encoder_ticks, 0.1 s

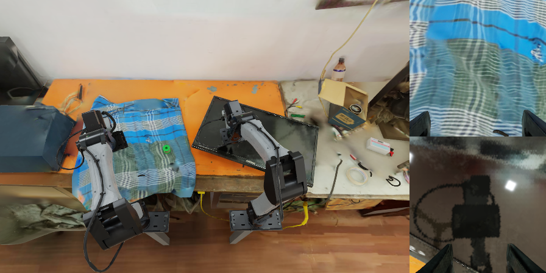R joints 17 88 66 -51 1 5, 319 -136 122, 30 6 -95, 21 -98 0, 43. L joints 23 66 61 -57 0 0, 256 341 192, 44 19 -88, 40 -92 0, 72. Camera -172 2 940, 53 -3 -85, -2 -100 2
2243,3047,2804,1467,2064,2106,43,2313,2798,2747,1404,2048,2048,72

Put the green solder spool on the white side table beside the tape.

2304,3069,2846,1475,2074,2124,50,2313,2798,2747,1404,2048,2048,73
